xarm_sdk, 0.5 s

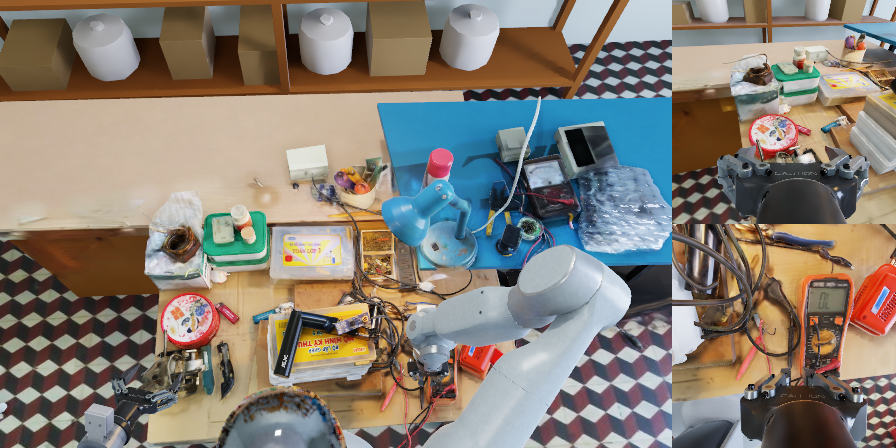R 255 -291 84, -15 -11 -98, -8 -99 12, 18. L 293 324 200, 78 -22 -59, -26 -97 3, 101. Camera -7 -47 1363, 49 -3 -87, -5 -100 1
right.set_servo_cartesian([255.0, -291.5, 83.9, 172.9, 8.1, -5.7])
right.set_gripper_position(148)
left.set_servo_cartesian([292.7, 323.9, 200.1, 177.5, -53.9, -13.0])
left.set_gripper_position(850)

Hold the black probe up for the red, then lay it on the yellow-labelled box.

right.set_servo_cartesian([260.2, -286.3, 40.8, 167.0, 7.7, -8.8])
right.set_gripper_position(130)
